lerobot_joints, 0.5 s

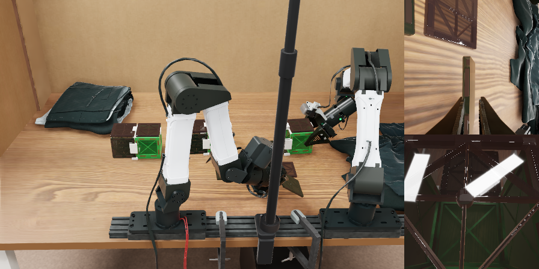R joints -8 131 88 -62 -48 -111, 380 -183 43, -5 75 -66, 100 9 2, 78. L joints -73 97 19 45 -16 -80, 154 -75 46, 51 -68 -53, 2 -61 79, 15. Camera -862 171 862, 84 -1 -54, -1 -100 0
{"right_j1.pos": -7.8, "right_j2.pos": 130.6, "right_j3.pos": 88.1, "right_j4.pos": -62.1, "right_j5.pos": -47.7, "right_j6.pos": -110.6, "right_grip.pos": 84, "left_j1.pos": -72.6, "left_j2.pos": 97.4, "left_j3.pos": 18.6, "left_j4.pos": 44.8, "left_j5.pos": -15.6, "left_j6.pos": -79.8, "left_grip.pos": 16}

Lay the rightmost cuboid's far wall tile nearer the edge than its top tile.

{"right_j1.pos": -7.8, "right_j2.pos": 130.6, "right_j3.pos": 88.1, "right_j4.pos": -62.1, "right_j5.pos": -47.7, "right_j6.pos": -110.6, "right_grip.pos": 75, "left_j1.pos": -71.4, "left_j2.pos": 102.8, "left_j3.pos": 13.9, "left_j4.pos": 53.8, "left_j5.pos": -15.0, "left_j6.pos": -78.7, "left_grip.pos": 39}
